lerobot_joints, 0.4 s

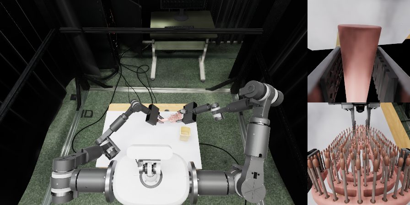R joints 26 78 -64 -100 -121 19 -137, 488 -168 269, 12 70 -70, 99 -17 0, 73. L joints -121 -102 134 -84 -46 82 -135, 513 -50 164, -8 -69 -72, 99 -15 3, 27. Camera -169 -39 1387, 57 4 -82, 3 -100 -3
{"right_j1.pos": 25.6, "right_j2.pos": 78.2, "right_j3.pos": -63.9, "right_j4.pos": -100.4, "right_j5.pos": -120.9, "right_j6.pos": 18.9, "right_j7.pos": -137.2, "right_grip.pos": 91, "left_j1.pos": -120.9, "left_j2.pos": -102.0, "left_j3.pos": 134.2, "left_j4.pos": -83.9, "left_j5.pos": -45.6, "left_j6.pos": 81.9, "left_j7.pos": -135.0, "left_grip.pos": 34}

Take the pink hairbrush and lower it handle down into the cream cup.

{"right_j1.pos": 25.6, "right_j2.pos": 78.2, "right_j3.pos": -63.9, "right_j4.pos": -100.4, "right_j5.pos": -120.9, "right_j6.pos": 18.9, "right_j7.pos": -137.2, "right_grip.pos": 40, "left_j1.pos": -121.2, "left_j2.pos": -102.0, "left_j3.pos": 134.2, "left_j4.pos": -83.5, "left_j5.pos": -46.2, "left_j6.pos": 82.0, "left_j7.pos": -134.9, "left_grip.pos": 69}
